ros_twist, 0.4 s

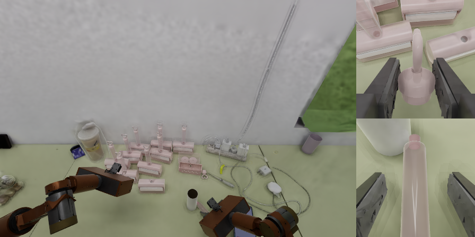R 548 -108 36, 49 40 -77, 62 -78 -1, 40. L 613 217 155, 58 -19 -79, -31 -95 0, 21. Base. Camera 253 -2 732, 78 1 -62, 1 -100 -1

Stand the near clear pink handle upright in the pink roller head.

right_twist: {linear: {x: 0.007, y: 0.005, z: -0.015}, angular: {x: 0.00, y: 0.00, z: 0.00}}
right_gripper: {position: 0.040}
left_twist: {linear: {x: 0.000, y: 0.000, z: 0.000}, angular: {x: 0.00, y: 0.00, z: 0.00}}
left_gripper: {position: 0.017}
cmd_vel: {linear: {x: 0.000, y: 0.000}, angular: {z: 0.000}}
